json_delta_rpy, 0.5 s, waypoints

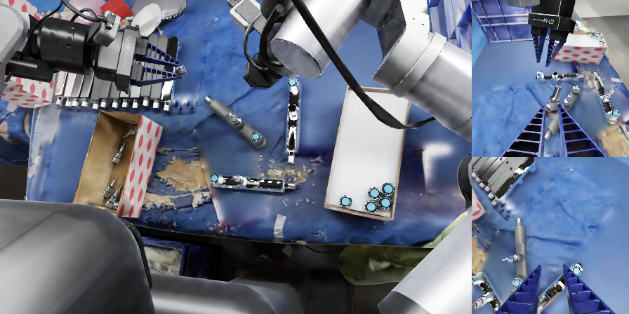R 441 -73 133, 27 48 -83, 72 -68 -15, 33. L 427 85 191, -5 -88 -47, -100 5 1, 20. Camera 143 -204 707, 21 30 -93, 6 -96 -29

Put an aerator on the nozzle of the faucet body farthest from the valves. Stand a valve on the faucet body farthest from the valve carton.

{"right": {"position": {"x": -24.4, "y": 75.2, "z": 64.6}, "rotation": {"roll": 14.9, "pitch": -25.2, "yaw": 13.4}, "grip": 0.28}, "left": {"position": {"x": 0.1, "y": 0.1, "z": 0.0}, "rotation": {"roll": -0.1, "pitch": 0.0, "yaw": 0.0}, "grip": 0.00}}
